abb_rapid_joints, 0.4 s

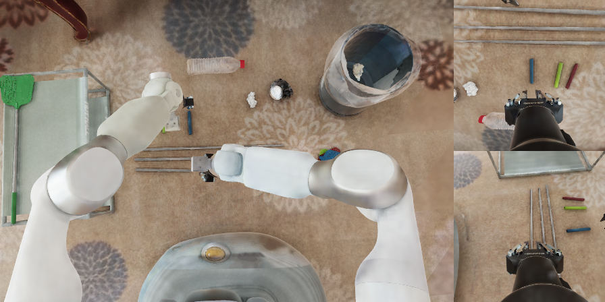R joints 6 76 -94 69 57 -20 -12, 388 47 52, 2 36 -93, 100 -6 0, 21. L joints -10 -88 112 -28 17 -33 16, 623 89 63, 20 -10 -97, -4 99 -11, 24. Camera 309 -32 1063, 14 -2 -99, -4 -100 1
T_ROB_R: MoveAbsJ [5.5,76.3,-94.0,69.1,56.9,-20.1,-11.6], vmax, fine, tool0;
T_ROB_R: g_MoveTo 21.2;
T_ROB_L: MoveAbsJ [-10.2,-87.7,112.4,-27.8,17.0,-33.2,15.9], vmax, fine, tool0;
T_ROB_L: g_MoveTo 24.2;

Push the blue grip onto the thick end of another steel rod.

T_ROB_R: MoveAbsJ [5.4,76.2,-93.6,69.1,56.4,-20.4,-11.7], vmax, fine, tool0;
T_ROB_R: g_MoveTo 20.7;
T_ROB_L: MoveAbsJ [-9.6,-88.4,112.8,-26.3,17.7,-33.2,15.2], vmax, fine, tool0;
T_ROB_L: g_MoveTo 24.6;
